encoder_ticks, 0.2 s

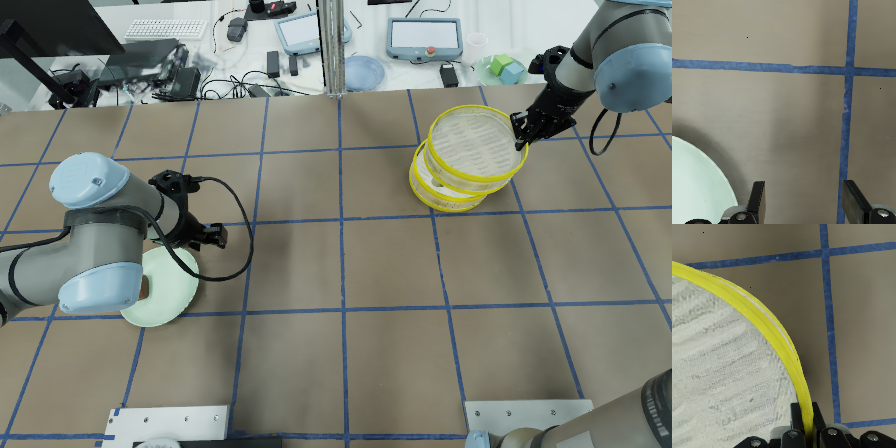R joints 73 -65 85 -110 -90 -14, 654 -435 154, -1 1 -100, -7 -100 0, 9. L joints -81 -91 -127 -47 87 5, 451 296 105, 8 -3 -100, 6 -100 3, 56. Camera 224 -16 693, 41 3 -91, -2 -100 -5
2877,1306,3020,796,1025,1891,9,1121,1014,602,1509,3039,2109,56

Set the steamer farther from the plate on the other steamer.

2894,1329,3012,778,1025,1907,0,1300,1064,555,1472,3050,2182,56
